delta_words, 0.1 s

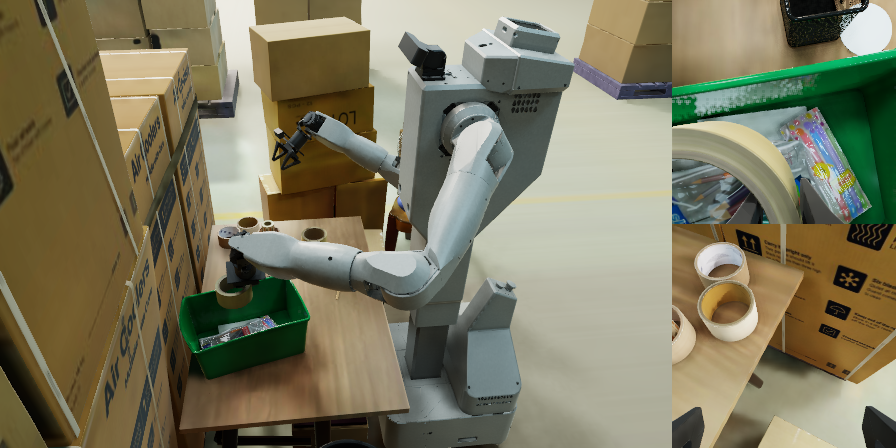R -226 940 1805, -66 65 -39, -51 0 86, 79. L -252 963 1104, -8 91 41, 98 -1 19, 19. Camera 1161, 0 56 83, 100 0 0

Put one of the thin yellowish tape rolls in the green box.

R right 0 open 1 L left 26 near 23 ccw 3 close 19
